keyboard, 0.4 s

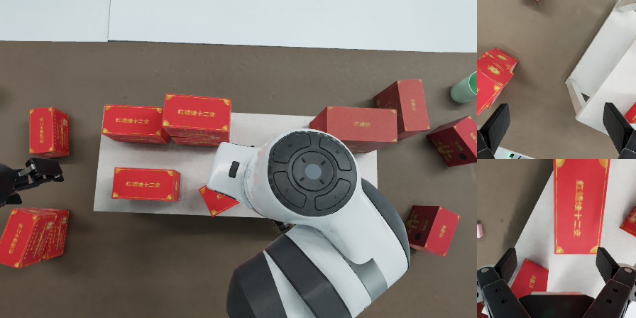R 56 579 18, -3 100 -2, -46 0 89, 87. L -370 612 25, 6 100 -1, 88 -5 47, 88. Camera 876, 3 99 14, 100 -3 0

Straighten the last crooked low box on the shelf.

R> a1 L> a54 f30 s44 i5 e23 j2
